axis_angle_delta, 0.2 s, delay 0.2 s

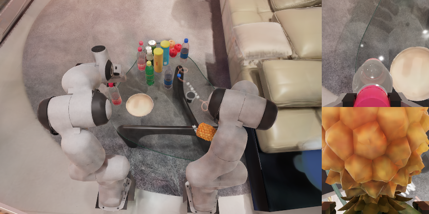R 274 -378 51, -43 24 -87, 76 -42 -50, 78. L 523 315 235, -3 -1 -100, 14 -99 0, 30. Camera -181 -21 1175, 51 2 -86, 4 -100 0

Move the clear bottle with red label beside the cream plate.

right position: 0.1 -0.1 0.0; rotation: -0.62 -0.74 -0.25 0.1; gripper: 7.8
left position: -0.6 0.4 -1.2; rotation: 0.28 -0.96 0.05 1.2; gripper: 1.9
